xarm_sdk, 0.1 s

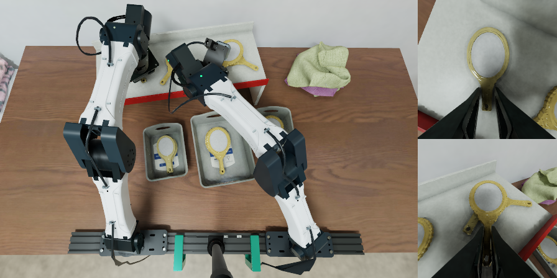R 513 -1 190, 73 -37 -57, -44 -90 2, 14. L 503 250 175, 30 24 -92, 60 -80 -1, 27. Camera 65 34 792, 34 -1 -94, 1 -100 1
right.set_servo_cartesian([512.6, -1.1, 190.2, 178.2, -55.4, -24.6])
right.set_gripper_position(134)
left.set_servo_cartesian([502.6, 249.8, 174.7, -179.2, -22.4, 36.3])
left.set_gripper_position(248)

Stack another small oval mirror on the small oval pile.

right.set_servo_cartesian([506.5, -0.6, 222.9, 184.6, -56.7, -29.2])
right.set_gripper_position(0)
left.set_servo_cartesian([499.2, 247.2, 208.8, -182.8, -25.6, 37.4])
left.set_gripper_position(0)
